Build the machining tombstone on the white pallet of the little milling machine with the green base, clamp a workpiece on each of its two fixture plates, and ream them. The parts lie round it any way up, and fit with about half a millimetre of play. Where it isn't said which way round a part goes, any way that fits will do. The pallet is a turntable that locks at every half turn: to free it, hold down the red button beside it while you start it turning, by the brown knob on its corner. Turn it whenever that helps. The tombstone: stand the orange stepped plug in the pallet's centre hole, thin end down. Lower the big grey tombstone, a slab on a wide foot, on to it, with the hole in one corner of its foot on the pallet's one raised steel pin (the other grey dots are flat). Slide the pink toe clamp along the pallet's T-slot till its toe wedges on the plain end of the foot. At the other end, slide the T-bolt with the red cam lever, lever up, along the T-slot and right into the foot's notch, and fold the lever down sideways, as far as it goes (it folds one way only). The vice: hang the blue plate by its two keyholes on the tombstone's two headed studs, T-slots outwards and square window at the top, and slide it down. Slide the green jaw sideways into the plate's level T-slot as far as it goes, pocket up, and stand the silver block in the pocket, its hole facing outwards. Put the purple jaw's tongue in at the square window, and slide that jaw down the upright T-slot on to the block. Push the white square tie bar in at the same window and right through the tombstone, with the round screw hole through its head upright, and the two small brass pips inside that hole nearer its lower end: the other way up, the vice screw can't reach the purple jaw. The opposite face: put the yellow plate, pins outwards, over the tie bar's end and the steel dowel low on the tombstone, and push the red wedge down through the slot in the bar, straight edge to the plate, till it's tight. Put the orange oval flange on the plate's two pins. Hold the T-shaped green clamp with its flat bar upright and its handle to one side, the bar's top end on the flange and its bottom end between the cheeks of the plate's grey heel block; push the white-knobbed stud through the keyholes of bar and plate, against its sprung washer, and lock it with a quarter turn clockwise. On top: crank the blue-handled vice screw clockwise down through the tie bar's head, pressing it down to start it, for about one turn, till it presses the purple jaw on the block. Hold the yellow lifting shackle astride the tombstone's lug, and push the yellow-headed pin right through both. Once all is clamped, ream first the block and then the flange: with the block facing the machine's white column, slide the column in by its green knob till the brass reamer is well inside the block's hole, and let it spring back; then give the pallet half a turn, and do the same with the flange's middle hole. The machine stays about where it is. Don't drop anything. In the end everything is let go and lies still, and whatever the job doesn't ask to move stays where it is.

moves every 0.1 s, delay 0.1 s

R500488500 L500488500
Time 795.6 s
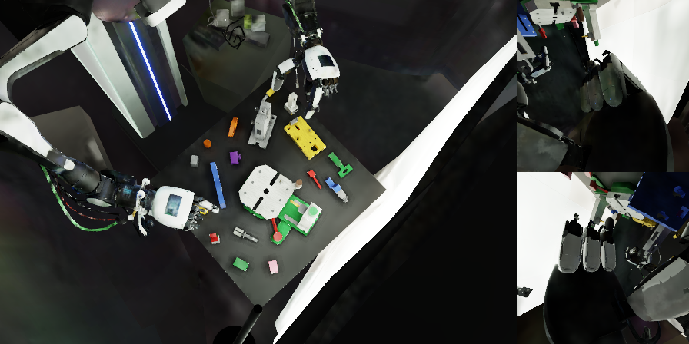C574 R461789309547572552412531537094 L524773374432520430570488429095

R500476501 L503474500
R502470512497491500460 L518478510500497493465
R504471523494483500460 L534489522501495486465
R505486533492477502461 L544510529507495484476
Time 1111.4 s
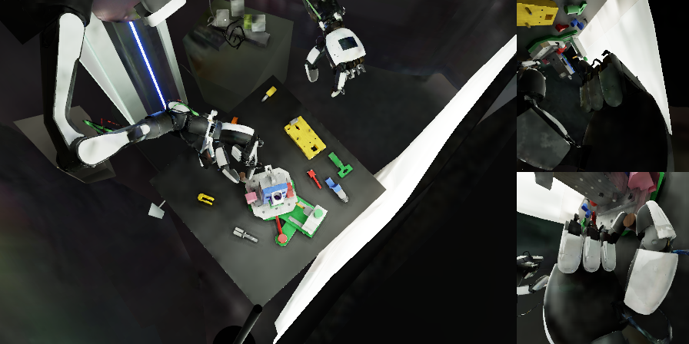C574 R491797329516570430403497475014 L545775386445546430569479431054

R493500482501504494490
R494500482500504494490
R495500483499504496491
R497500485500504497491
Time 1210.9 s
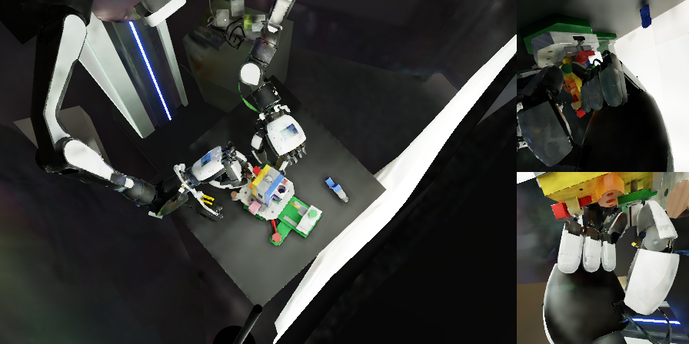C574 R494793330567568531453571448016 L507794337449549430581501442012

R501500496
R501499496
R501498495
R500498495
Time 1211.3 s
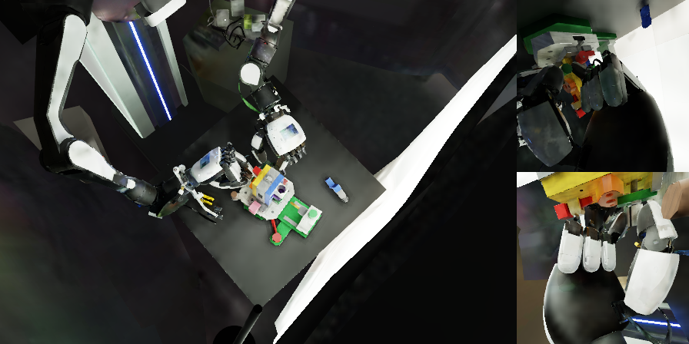C574 R494793330569565532454573450016 L507794337449549430581501442012

R500498495
R501498496
R501499496
R500499496
R500499497
R500499497
R500499497
R500499497
R500499497
R500499498
R500499498
R500499498
R500499498
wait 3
R500500499499500500519 L500500500500500500521
R500500499499500500519 L500500500500500500521
R500500499500500500515 L500500500500500500513
R500502507501498501509 L500500500500500500510
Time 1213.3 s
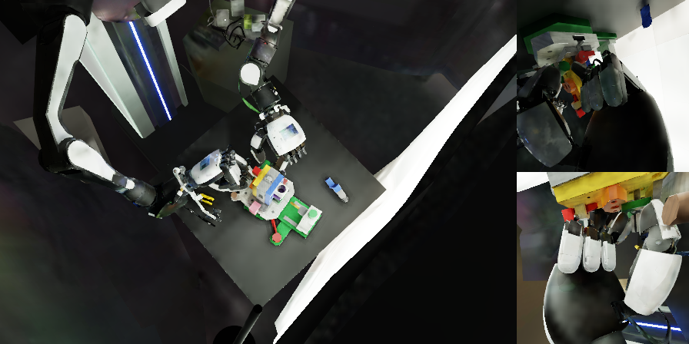C574 R494792328570565530453573450021 L507794337449549430581501442019

R500503507501498501507 L500500500500500500507
R500502507501498500506 L500500500500500500505
R500502506501498500505
R500502505500498500505
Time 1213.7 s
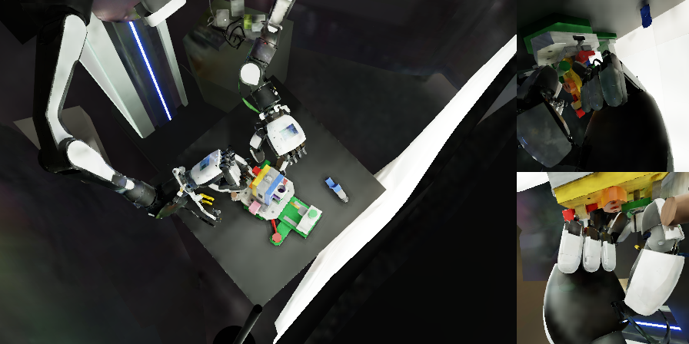C574 R494792328570565530453573450024 L507794337449549430581501442023

R500501504500499500505
R500501504500499500505
R500501503500499500505
R500501502500499500505
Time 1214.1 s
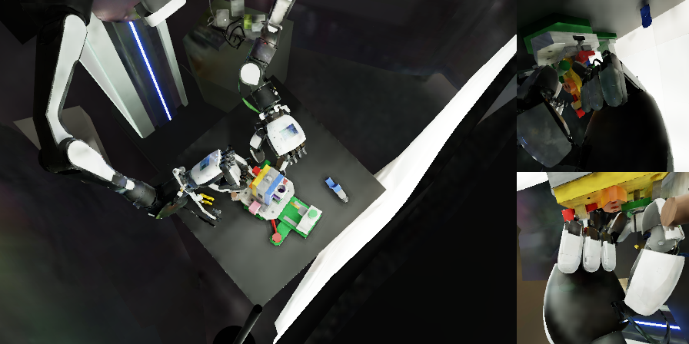C574 R494792328570565530454573450024 L507794337449549430581501442023

R500501502500500500505
hold
hold
R490492496
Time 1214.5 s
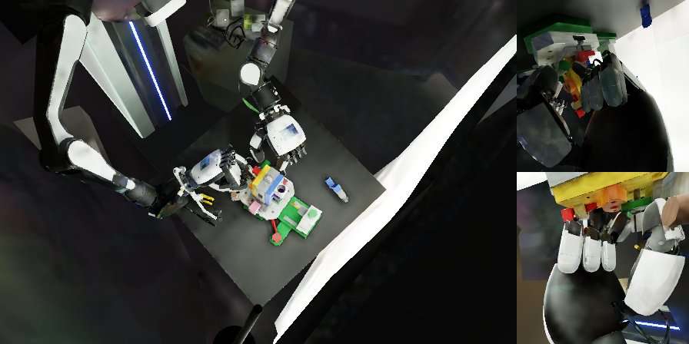C574 R495792328570565530454573450025 L507794337449549430581501442023

R481484492
R473477487491498500533 L506494509
R468475484482497499533 L512488518
R470479486475495498525 L516481523501503492509
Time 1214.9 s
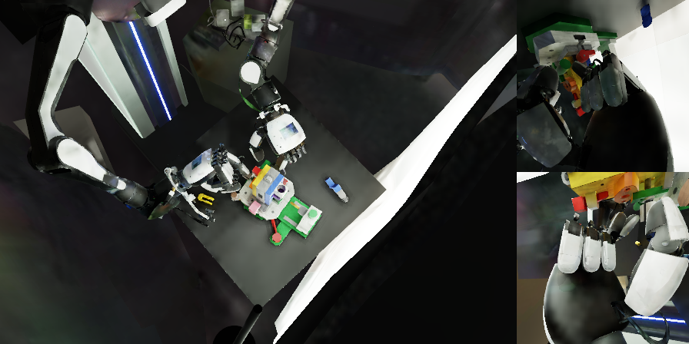C574 R487786326570567525456568441043 L507792340447549430580502440023

R475484489471494498515 L516477524503506485509
R479489491470494498510 L504479514503511480508
R482491492470493497507 L494483505504514478506
R483492493471492496506 L487489499505516477505
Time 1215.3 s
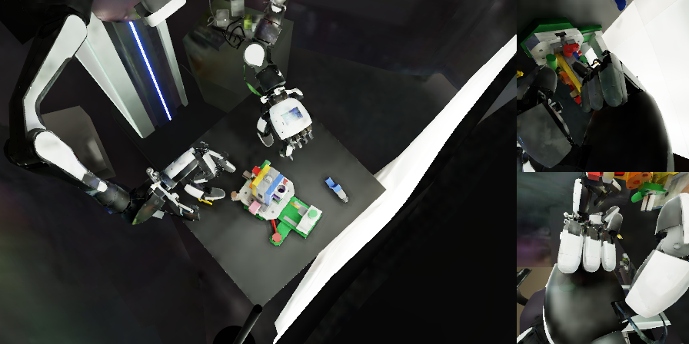C574 R479781324571570504466539414053 L513784346456567440570483431027

R485493493471492496505 L482492496505516477505
R486493494471491495500 L481495495505516476500
R486493494472491494500 L479496494505516477500
R487493494472490494500 L479497493504516477500
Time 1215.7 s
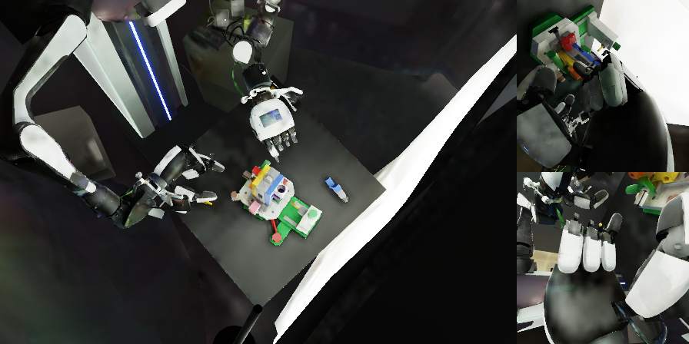C574 R474780323576563489479508403054 L509782345470582452548470418028

R487494495473489494500 L479498493504516476500
R488494495473488493500 L479499494504516475500
R488494494473488492500 L478502495504515476500
R489494494474488492500 L478503495504515476500
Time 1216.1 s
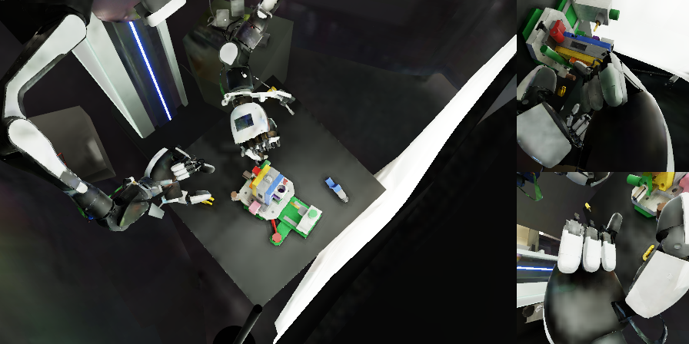C574 R469778323585549481495472404054 L503780343494592461517462409028

R489495494474487492500 L478504494504515476500
R489494494474486491500 L478505494504514476500
R489494493475486491500 L478506495503514475500
R489494493475486491500 L478508495503513475500
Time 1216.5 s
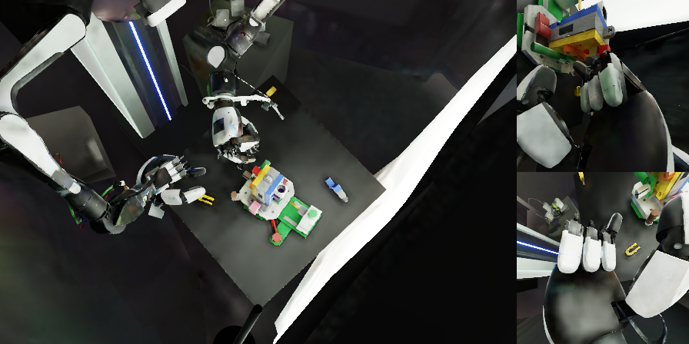C574 R464776323594532486509440420054 L497780341522590463485466407028

R489494494475485490500 L480509495503513475500
R490494494476485490500 L480510494502512475500
R490494493477485490500 L482511494502512474500
R489494493477484490500 L483514494502511474500
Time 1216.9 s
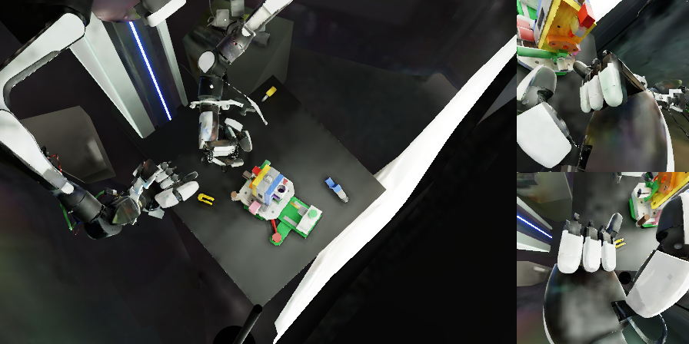C574 R459775322599515503514414452054 L490782339552575458456482412028

R489494493476483490500 L485515494502510474500
R490494494477483490500 L489516494502508477500
R490493494478483489500 L493517493502507479500
R490493495478483489500 L502517490502504484500
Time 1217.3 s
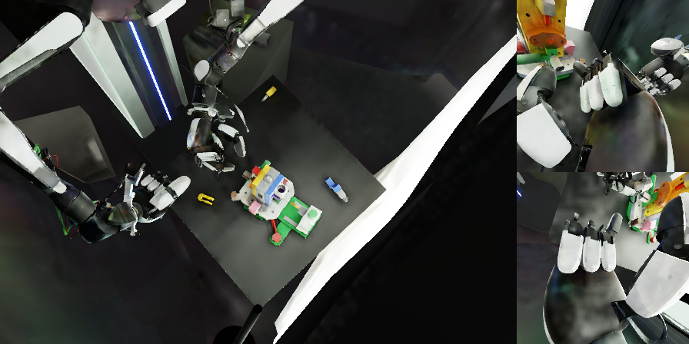C574 R455774321597506523511402481054 L487786336568556452443499418028

R489493495478483489500 L510519489502501489500
R489492496478482489500 L509512493501500494500
R488492496478483489500 L503505498
R487491496479483489500
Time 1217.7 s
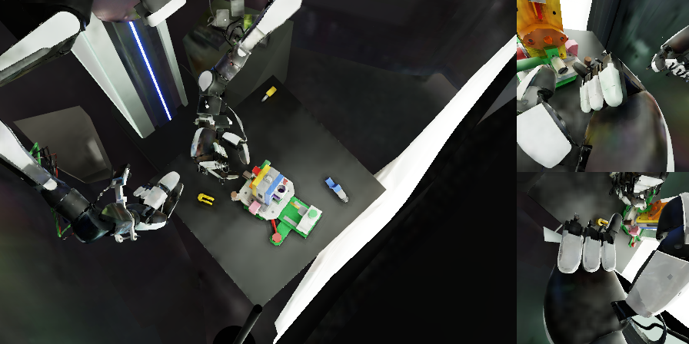C574 R450772320588504547497401514054 L490791333574547452442508419028

R486491496479483489500 L498501500
R486491496481485490500 L498501500
R487491496482488491500
R484491496486492493500
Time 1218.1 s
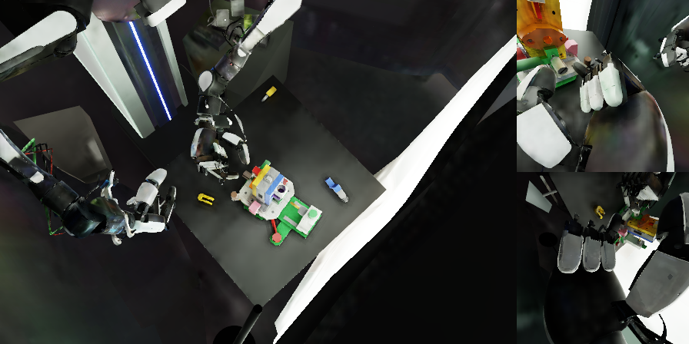C574 R444770319575509565478410538054 L489791333574547452442508419028

R482490497489494494500
R487493497494498497500
R495496498
hold
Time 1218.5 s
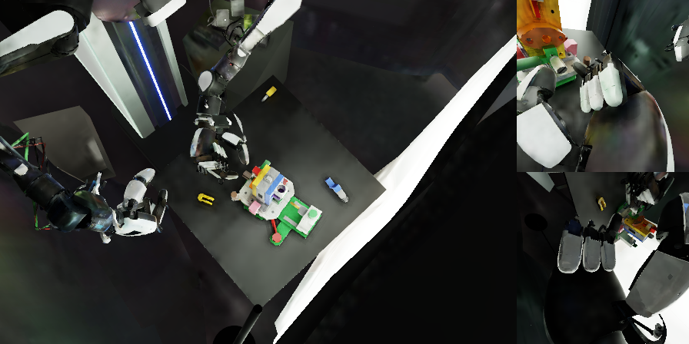C574 R439767317571514569470417548054 L489791333574547452442508419028

hold
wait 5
L504503498
L506505496
L508506496
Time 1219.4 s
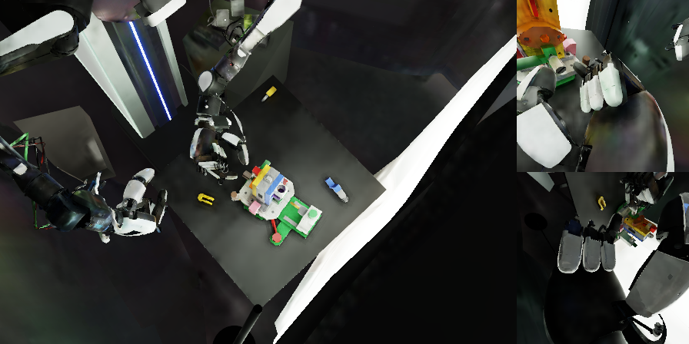C574 R439767317571514569470417548054 L489791333574547451441508419028

L506503498
L505503498
L505503497
L507505497500499499500
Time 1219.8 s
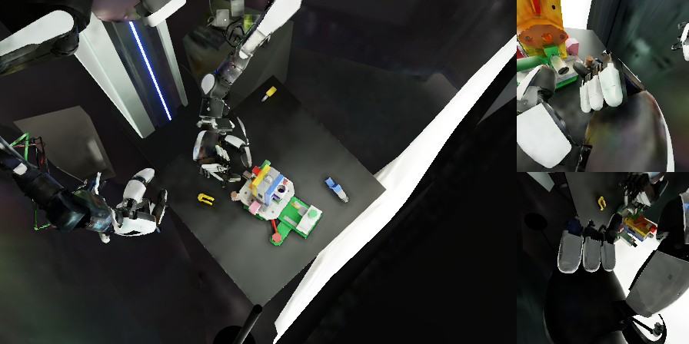C574 R439767317571514569470417548054 L491793332574547451442508419028

L507504497
L504503498500499499470
L502501499500500500470
L500500500500500500484
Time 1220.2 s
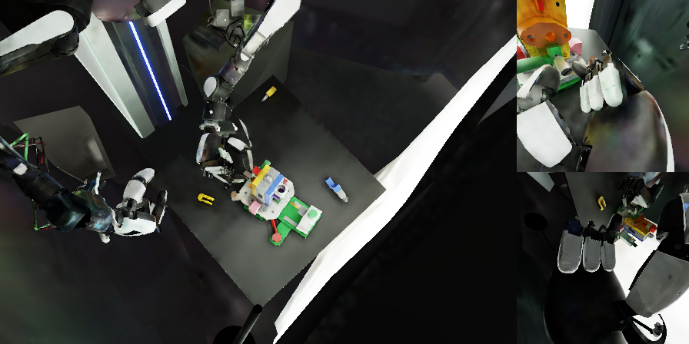C574 R439767317571514569470417548054 L493794331575546452442508419016

L501500500500500500488
L501500500500500500488
L501500500500500500488
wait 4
L502499500503499499490
L505497499506499498490
L507497499508499500490
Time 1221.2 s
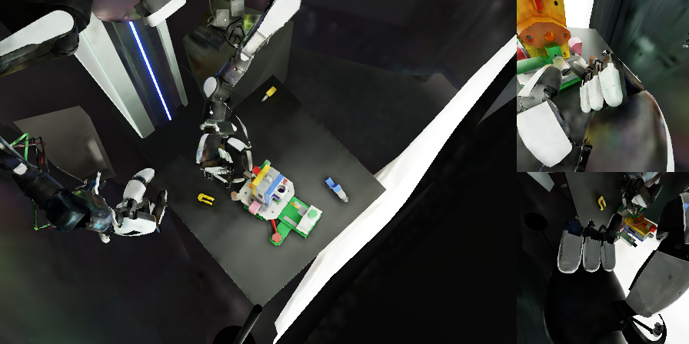C574 R439767317571514569470417548054 L493794331575546453442512419016

L507497500507498500490
L506498500509498497490
L505499500511498494490
L504499500512498494490
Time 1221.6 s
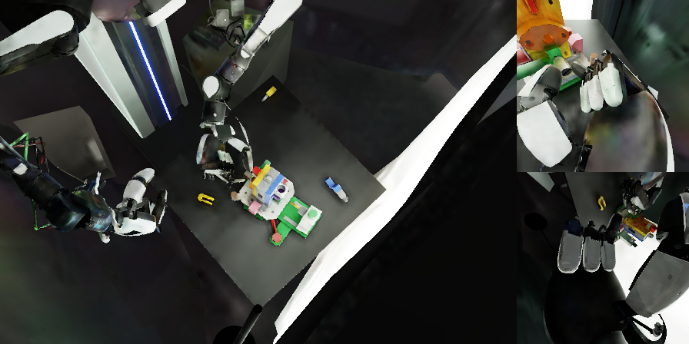C574 R439767317571514569470417548054 L493794331578548459443525422016

L504499501512498494490
L504499501512498493490
L504500501512498493490
L504499500513497492490
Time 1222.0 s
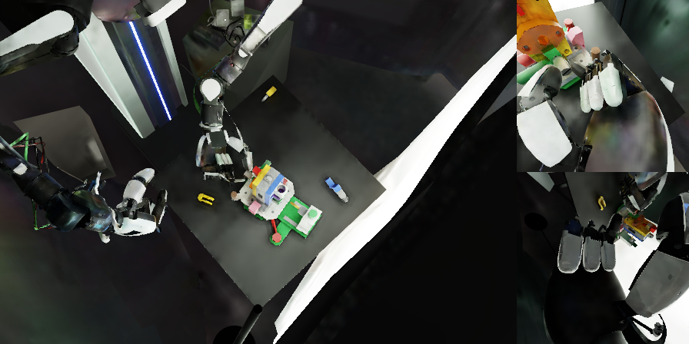C574 R439767317571514569470417548054 L493794331584544467447547429015

L504499500515497491490
L504499500515497490490
L503499500515497490490
L503499500515498490490
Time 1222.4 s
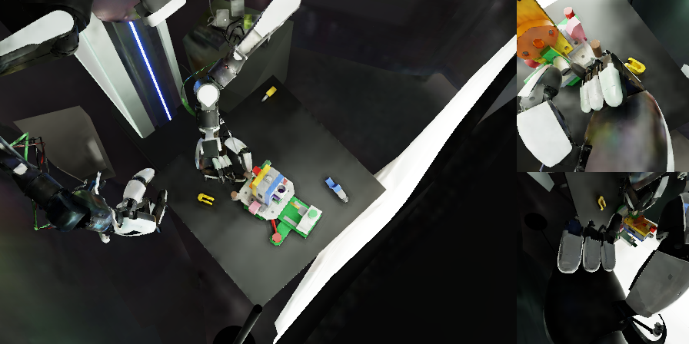C574 R439767317571514569470417548054 L493794331589538474455565439015

L504499500515498490490
L504499500513497491490
L503499500512498491490
L504499501507498493490
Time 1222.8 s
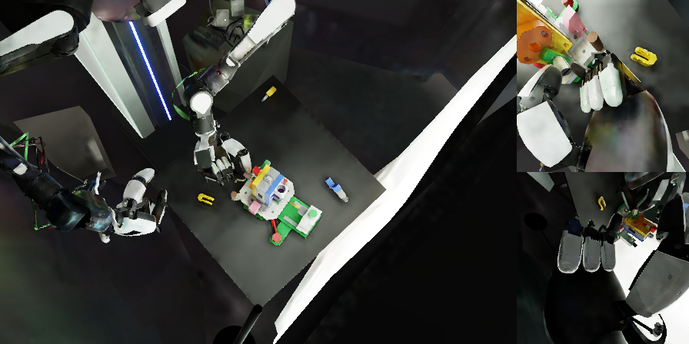C574 R439767317571514569470417548054 L493794330594530482465582454015

L504499501503498497490
L504499501
L505499501
L505499501
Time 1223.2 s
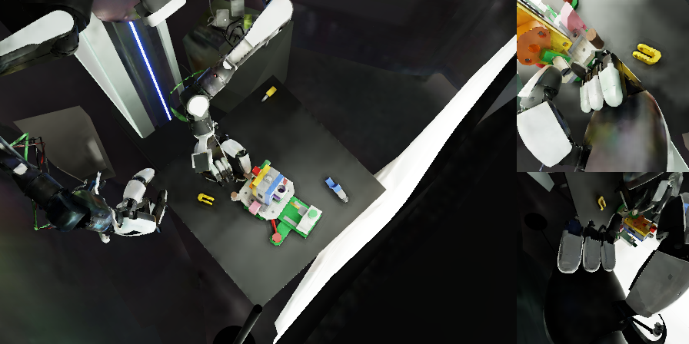C574 R439767317571514569470417548054 L493794330594529483467583455015

L505499501
L504499501
L504499501
L504499501
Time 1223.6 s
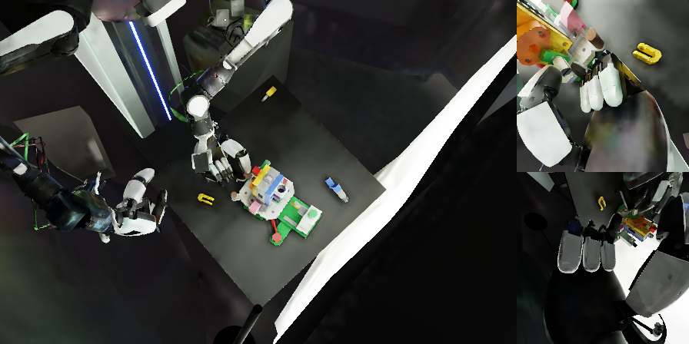C574 R439767317571514569470417548054 L493794330594528483467583456015

L504499501
L503499500
L503500500
L503500500
L503499500
L503499500
L502500500
L502500500
L501500500500500500525
L500500500500500500525
L500500500500500500516
L494500499499501501511
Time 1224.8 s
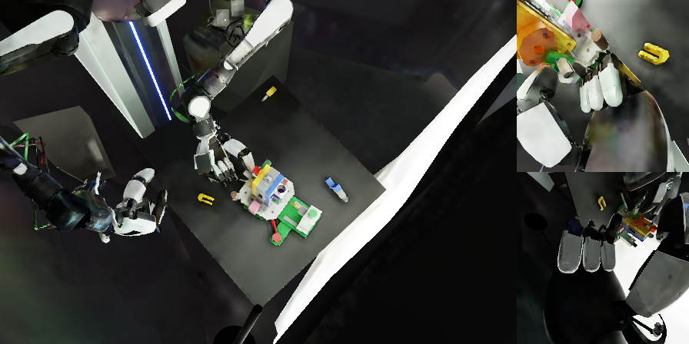C574 R439767317571514569470417548054 L495793331595526485470584456025

L492501498499502502508
L491501498500502502506
L491501499500502502505
L492501499
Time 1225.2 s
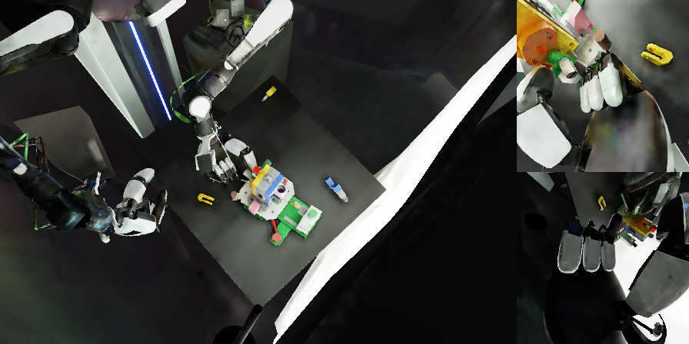C574 R439767317571514569470417548054 L496793331595526485470584456030

L494501499
L496501499
L497501499
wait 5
L487496502
L474493504
